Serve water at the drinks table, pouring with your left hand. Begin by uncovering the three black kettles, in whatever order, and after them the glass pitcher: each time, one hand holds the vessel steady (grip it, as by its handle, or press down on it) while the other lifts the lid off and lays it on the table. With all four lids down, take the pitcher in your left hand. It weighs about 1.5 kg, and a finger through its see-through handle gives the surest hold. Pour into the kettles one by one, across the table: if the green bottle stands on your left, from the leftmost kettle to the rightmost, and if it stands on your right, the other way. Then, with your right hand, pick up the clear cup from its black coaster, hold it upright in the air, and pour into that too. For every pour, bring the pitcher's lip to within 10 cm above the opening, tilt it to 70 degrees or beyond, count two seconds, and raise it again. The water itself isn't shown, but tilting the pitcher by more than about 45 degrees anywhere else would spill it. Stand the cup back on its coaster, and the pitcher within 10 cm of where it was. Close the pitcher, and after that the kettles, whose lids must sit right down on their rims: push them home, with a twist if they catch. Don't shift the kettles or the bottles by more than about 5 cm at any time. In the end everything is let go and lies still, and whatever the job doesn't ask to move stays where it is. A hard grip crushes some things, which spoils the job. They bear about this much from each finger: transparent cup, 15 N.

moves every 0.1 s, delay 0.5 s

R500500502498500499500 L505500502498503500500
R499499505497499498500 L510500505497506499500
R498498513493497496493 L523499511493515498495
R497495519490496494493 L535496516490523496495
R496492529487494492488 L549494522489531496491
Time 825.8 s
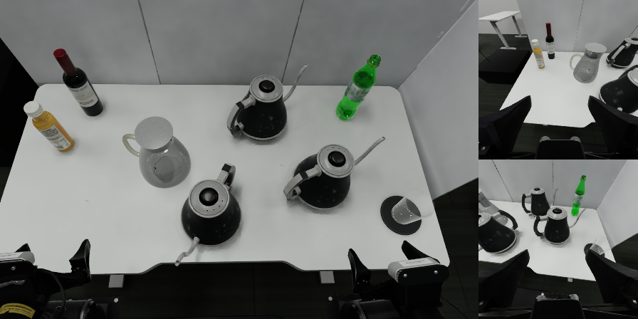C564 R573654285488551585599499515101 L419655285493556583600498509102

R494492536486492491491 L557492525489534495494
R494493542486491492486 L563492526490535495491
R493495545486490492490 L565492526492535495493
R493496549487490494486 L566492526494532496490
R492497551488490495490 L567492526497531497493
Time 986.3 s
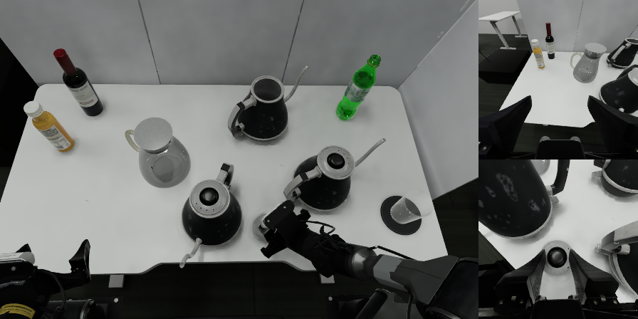C564 R525701310457576548574499567041 L419655285493556583600498509100

hold
hold
hold
hold
hold
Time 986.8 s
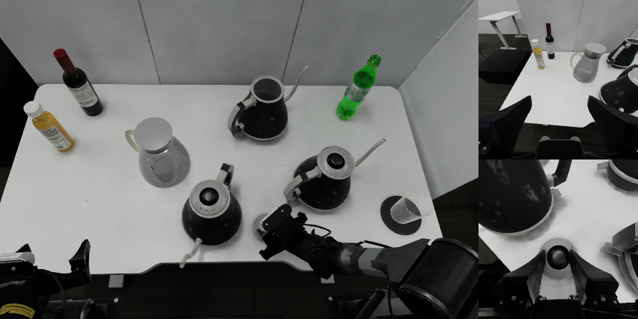C564 R525706310456576548574500568041 L419655285493556583600498509100

R501501500
R501502500
R501502500
hold
R501501500
R502502500
R502502500500500500495
R501501500500501500495
R501501500499501500490
R501502499499500499490
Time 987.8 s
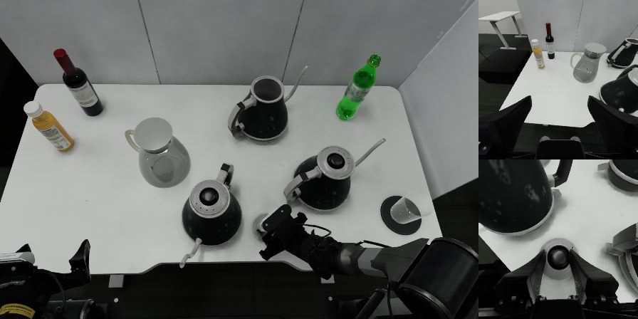C564 R525706310456576548573500568041 L419655285493556583600498509100

R501502499499500499490
R501501499499500499490
R501501499499500500495
R501501499499500500495
R501501499499500499495
R501501499499500499505
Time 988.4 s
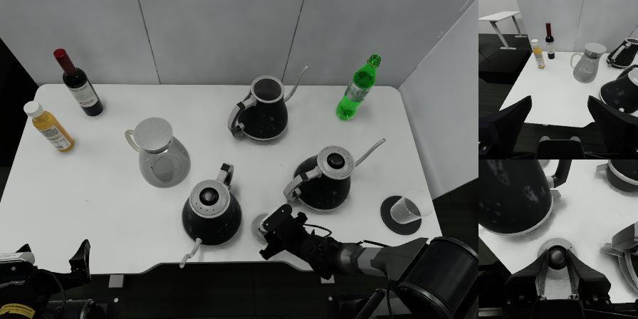C564 R525706310455575549574500568030 L419655285493556583600498509100

hold
hold
R500498500
R500495500
R500487500
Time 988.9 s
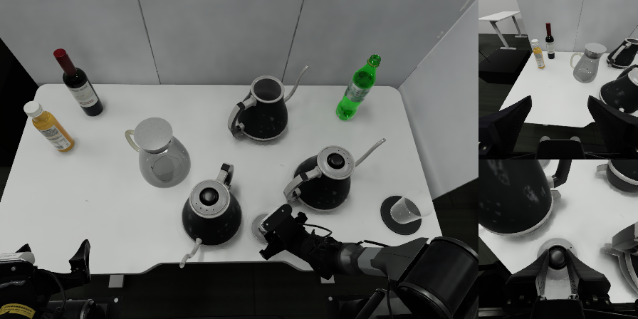C564 R525706310455575548573500568029 L419655285493556583600498509100

R499479501
R497473504503500502500
R494467508505500503500
R492470510506500504500
R492475510505499504500
R493482509505499504500
R493485510506499503500
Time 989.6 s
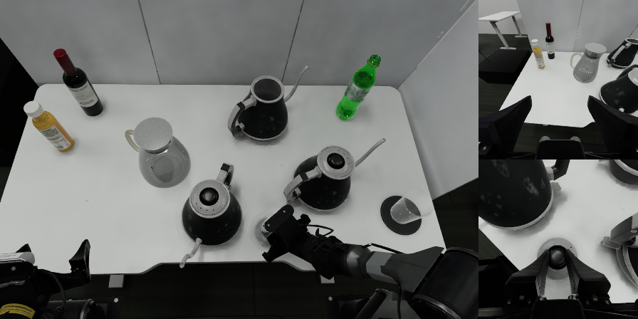C564 R527705308459580544574501568029 L419655285493556583600498509100

R493486511506500504500
R493486511506501504500
R493486511506501504500
R493486511506500504500
R493488510506500503500
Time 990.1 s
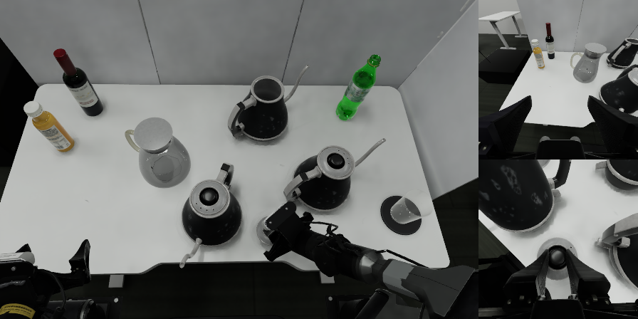C564 R527700307459580543573501568029 L419655285493556583600498509100

R495491507504500502500
R497495504
R499498502
hold
hold
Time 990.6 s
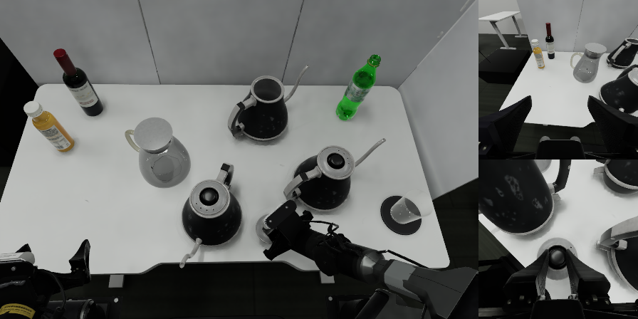C564 R527698308458579545574501568029 L419655285493556583600498509100

hold
hold
R499496501
R499492503500498500500
R496480507500495499500
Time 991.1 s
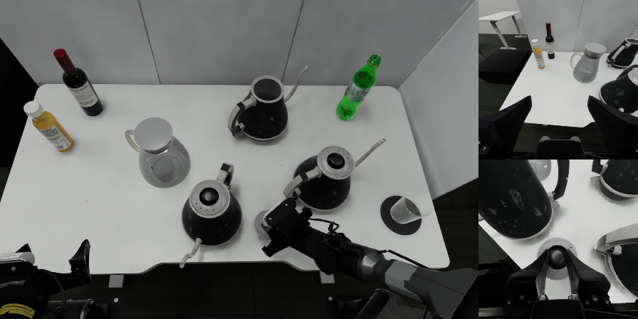C564 R526696310456576548574500567029 L419655285493556583600498509100

R495471509499493499500
R491459516498492499500
R488453522497492500500
R489454531497494499500
R492457538498495498500
R497466545498498497500
R502473550498499496500
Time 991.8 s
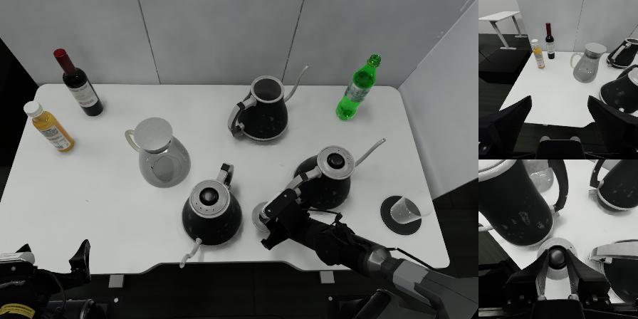C564 R523688314453575547571500571029 L419655285493556583600498509100

R506477553498501496500
R508479554497501497500
R511481555497502498500
R512483555498502498500
R514486555
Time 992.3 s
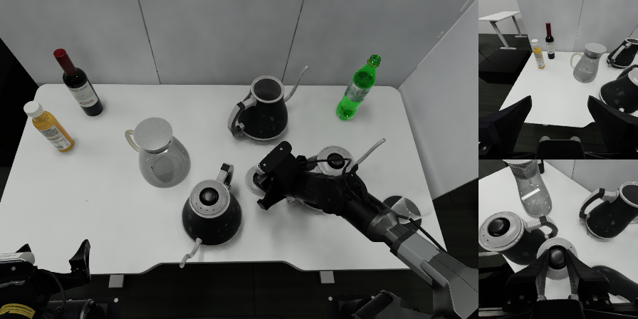C564 R518668329450574545567500574029 L419655285493556583600498509100

R515488554499501499500
R518494554
R518499554
R517507547497500500500
R516513540497501500500
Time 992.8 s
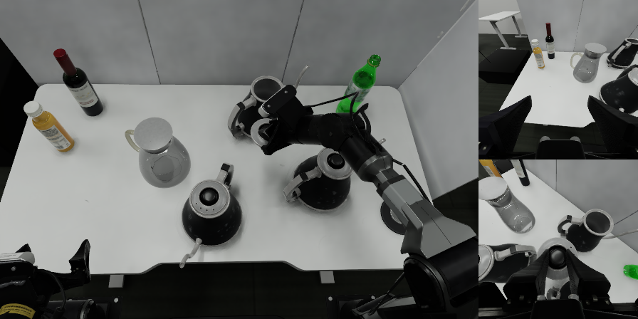C564 R521657354453575547570499572029 L419655285493556583600498509100

R511513527497500500500
R507511517497500501500
R503507507497499501500
R501504501
R499503498
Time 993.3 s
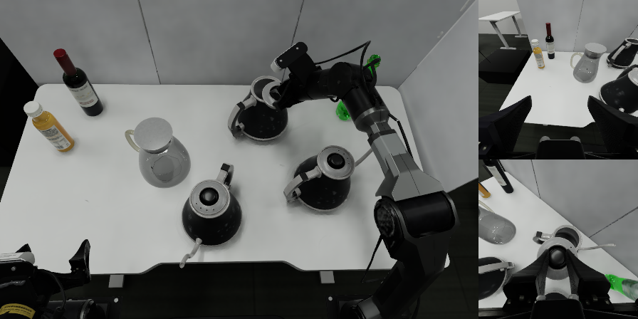C564 R529654381455575549571497570029 L419655285493556583600498509100

R499503497
R499503497
R499503497
R500503498
R500502499
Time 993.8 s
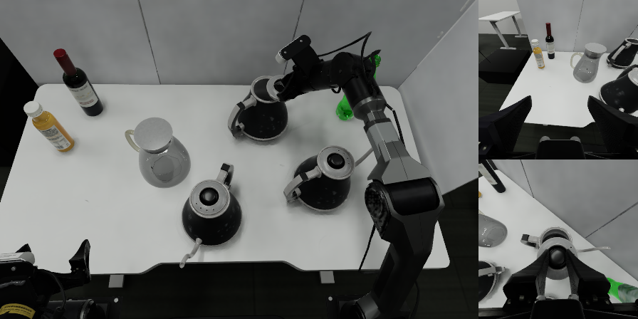C564 R532657388456575549572498569029 L419655285493556583600498509100

hold
hold
hold
hold
R498500503500500500490
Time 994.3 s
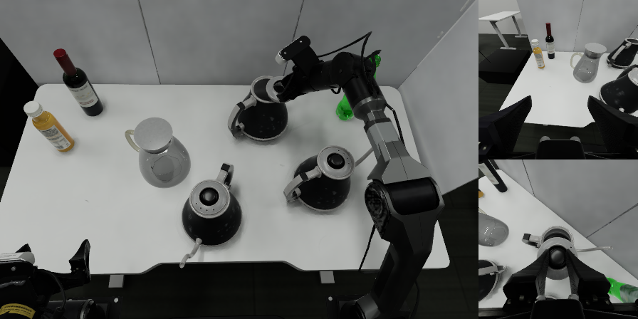C564 R531657387455576547572499570029 L419655285493556583600498509100

R495500505
R489502510
R485503515500501500490
R483507515
R483511513
R488514508
R493515505
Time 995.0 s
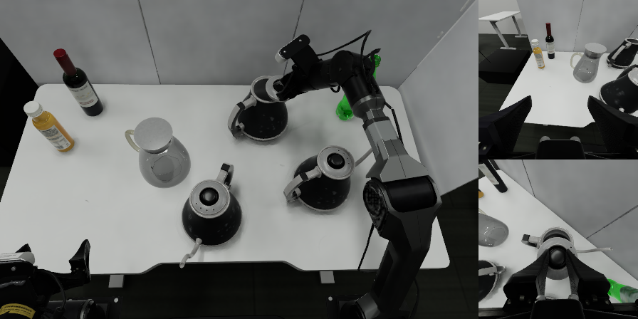C564 R531657388455576547571499570029 L419655285493556583600498509100

R497514502
R499514502
R499515501
R499512500
R500511498
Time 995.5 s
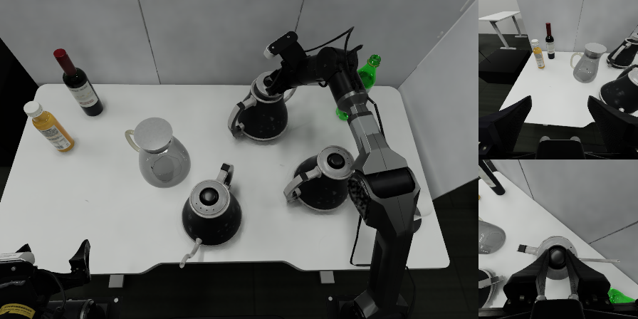C564 R526661394455576547571500570029 L419655285493556583600498509100

R500510497
R500506498
R500504499
R500503499501501500515
R500503499501500500515
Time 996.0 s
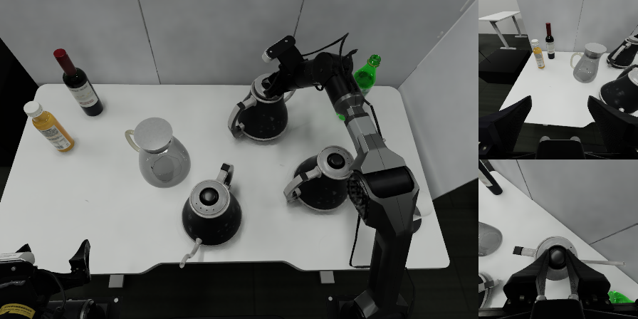C564 R525664395455575548572499569029 L419655285493556583600498509100

R500501500501500500510
hold
hold
hold
hold
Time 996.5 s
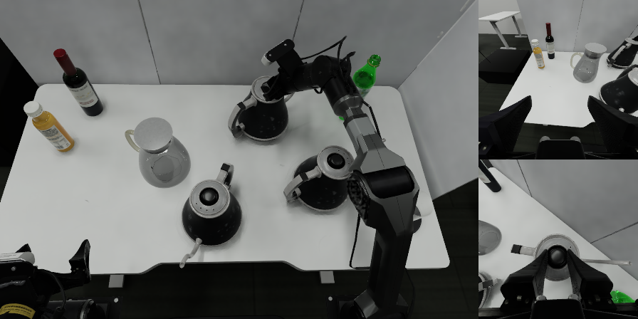C564 R525667394455576547572500569038 L419655285493556583600498509100

hold
hold
hold
R500495499
R499489500
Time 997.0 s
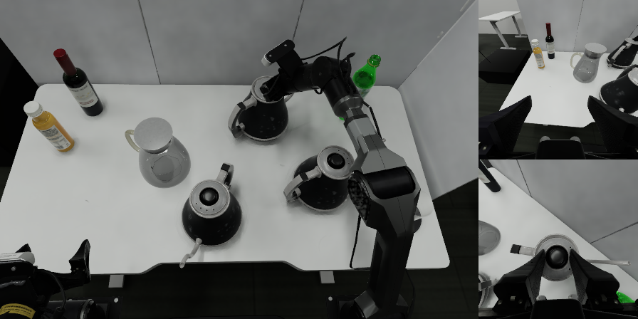C564 R525666394455575548572499569043 L419655285493556583600498509100

R499479500
R499471500
R503469491498502499505
R508472482495503498505
R516476466493506497509
R522474454493507496507
R526479444492508496509
R528486440491509497506
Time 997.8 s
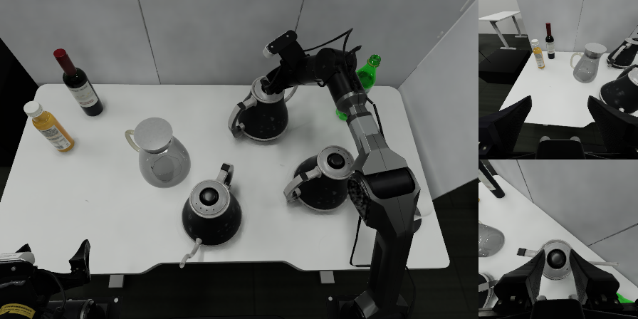C564 R525658395454574549572498569044 L419655285493556583600498509100

R529493437491509497508
R530496436492509498506
R530498436494510498508
R531499436495510499505
R532500437497511499507
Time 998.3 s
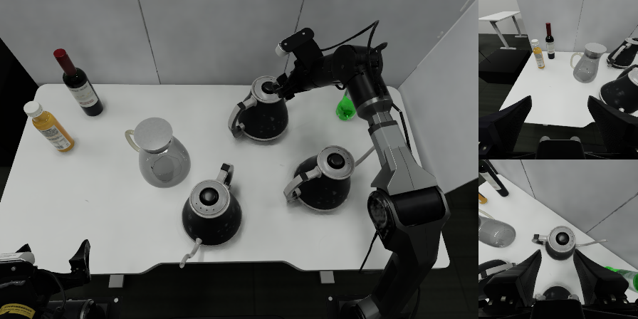C564 R531648381460578547577501564057 L419655285493556583600498509100

R532501438499511500506
R531502439502512500508
R530503439504512500506
R530504441506512501508
R529506443507512501505
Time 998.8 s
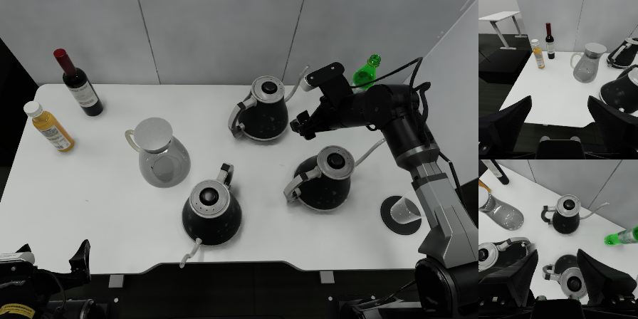C564 R543644350466583544584505554070 L419655285493556583600498509100

R528509446509512501507
R527512449510512501505
R526513452511512501508
R525514454512512501506
R524514457514512501507
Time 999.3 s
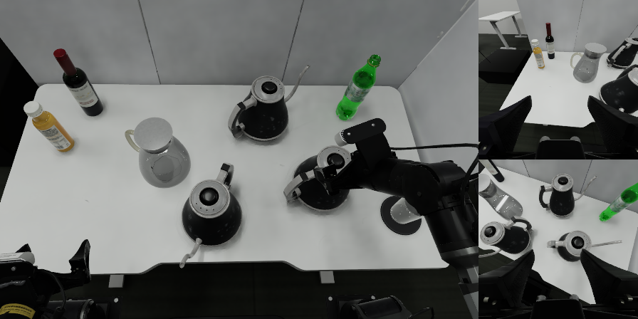C564 R554643322472580553591505542083 L419655285493556583600498509100

R523517460515512502505
R520517466514510501500
R515517470511508500500
R511514480507506500500
R509511487504505500500
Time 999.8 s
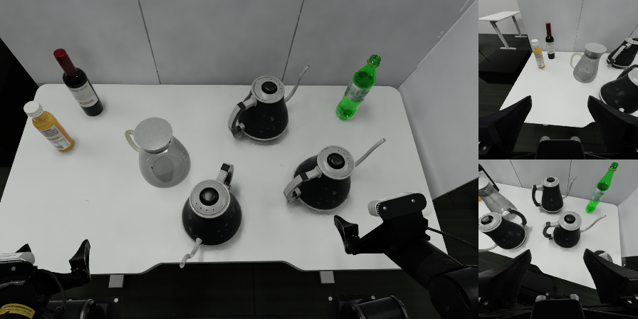C564 R565647299479568571596501528095 L419655285493556583600498509100

R507508494501504500500
R505505497499503500500
R504504499498502500500
R504504499497502499500
R503504500497502499500
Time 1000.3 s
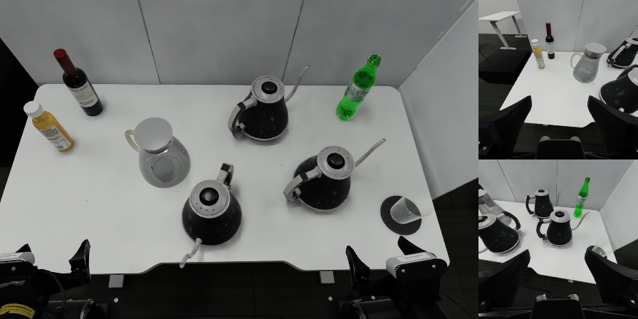C564 R571652286485551585598499517098 L419655285493556583600498509100

R503504500
R503503500
R502502500
hold
hold
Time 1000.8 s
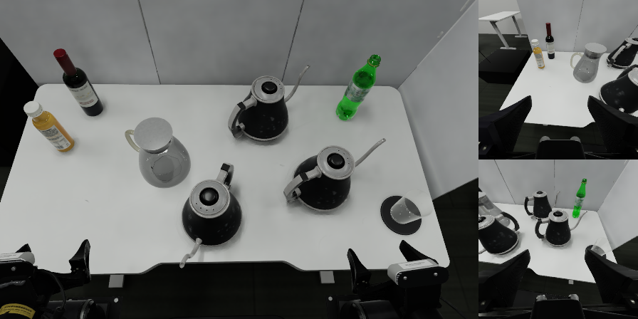C564 R572653285487549586599500515098 L419655285493556583600498509100

hold
hold
hold
hold
hold
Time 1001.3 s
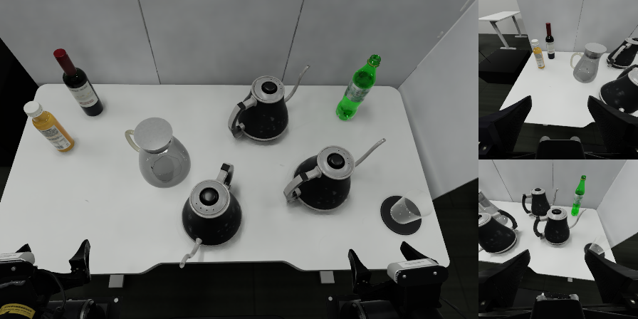C564 R572654285488551585599499514098 L419655285493556583600498509100

hold
hold
hold
hold
hold
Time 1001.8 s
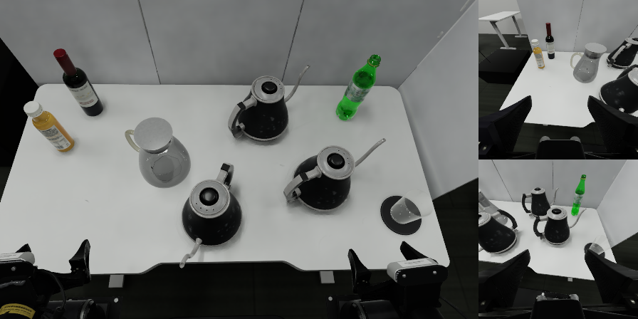C564 R572654285488551585599499514098 L419655285493556583600498509100

hold
hold
hold
hold
hold
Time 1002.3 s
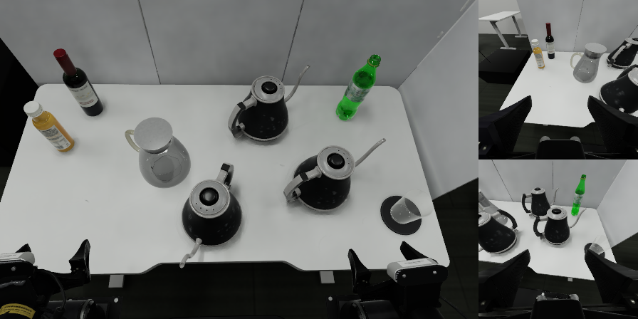C564 R572654285488551585599499514098 L419655285493556583600498509100

done
